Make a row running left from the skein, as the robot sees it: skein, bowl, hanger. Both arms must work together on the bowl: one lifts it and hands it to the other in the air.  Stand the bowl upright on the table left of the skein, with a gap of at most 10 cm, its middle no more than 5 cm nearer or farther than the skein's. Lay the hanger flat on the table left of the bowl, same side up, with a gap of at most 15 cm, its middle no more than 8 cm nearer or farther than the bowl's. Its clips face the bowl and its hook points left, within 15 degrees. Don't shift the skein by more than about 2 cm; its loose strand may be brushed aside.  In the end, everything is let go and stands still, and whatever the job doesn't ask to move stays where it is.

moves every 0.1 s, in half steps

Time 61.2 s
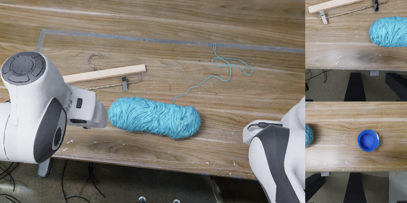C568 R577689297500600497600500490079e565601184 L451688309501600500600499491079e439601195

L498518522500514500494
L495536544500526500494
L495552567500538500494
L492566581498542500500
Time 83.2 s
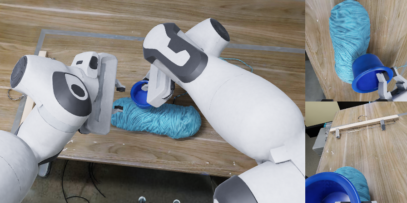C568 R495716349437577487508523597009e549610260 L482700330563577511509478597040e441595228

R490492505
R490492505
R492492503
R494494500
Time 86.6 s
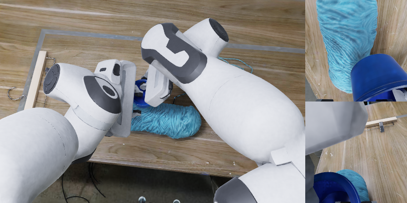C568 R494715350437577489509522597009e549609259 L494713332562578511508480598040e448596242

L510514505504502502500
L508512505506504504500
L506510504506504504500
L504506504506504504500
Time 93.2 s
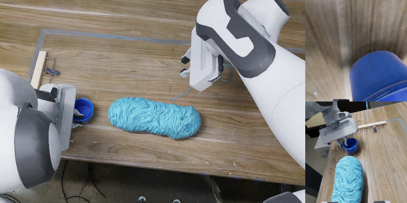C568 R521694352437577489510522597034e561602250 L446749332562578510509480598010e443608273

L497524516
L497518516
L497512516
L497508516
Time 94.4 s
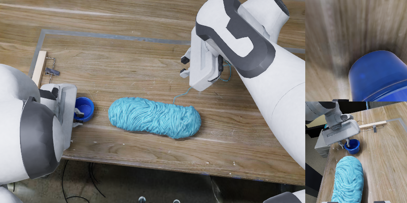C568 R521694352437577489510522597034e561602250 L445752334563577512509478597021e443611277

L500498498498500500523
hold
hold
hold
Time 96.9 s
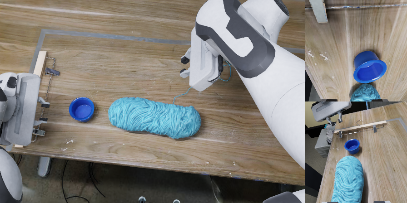C568 R521694352437577489510522597034e561602250 L425726330563577511509479597032e435600256

hold
hold
L496502500
L496504500
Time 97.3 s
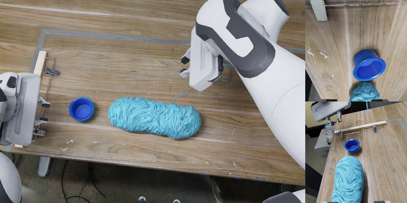C568 R521694352437577489510522597034e561602250 L425726330563577511509478597032e435599255

L496504500
L496504502
L498502502
hold
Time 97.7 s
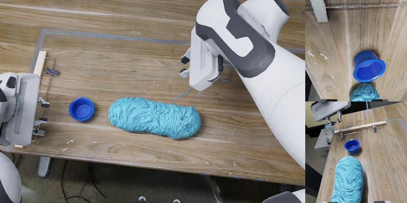C568 R521694352437577489509522597034e561602250 L425726330563577511509478597032e435599255

hold
hold
hold
hold
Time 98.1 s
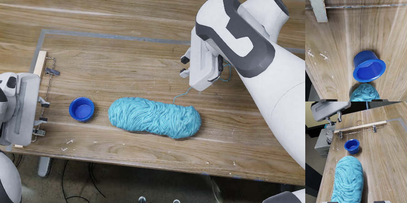C568 R521694352437577489509522597034e560602250 L425726330563577511509478597032e435599255

hold
hold
hold
hold
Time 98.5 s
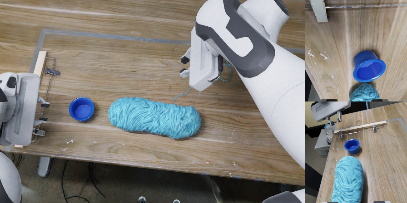C568 R521694352437577489509522597034e560602250 L425726330563577511509478597032e435599255

hold
hold
hold
hold
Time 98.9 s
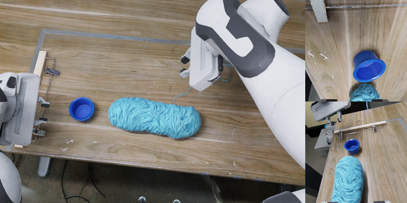C568 R521694352437577489509522597034e560602250 L425726330563577511509478597032e435599255

done
